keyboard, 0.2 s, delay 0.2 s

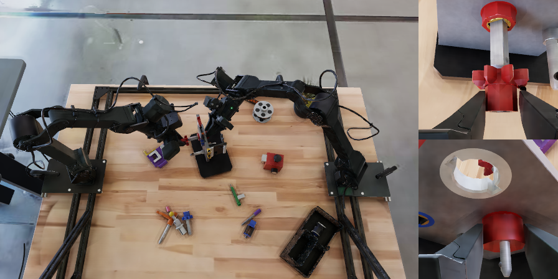R -9 943 445, -63 44 -64, -23 68 70, 26. L -100 942 414, 65 76 -1, 28 -25 -93, 21. Camera 1030, 0 91 41, 100 0 0

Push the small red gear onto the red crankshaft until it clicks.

R> x26 L> d5 f2 w2 x21
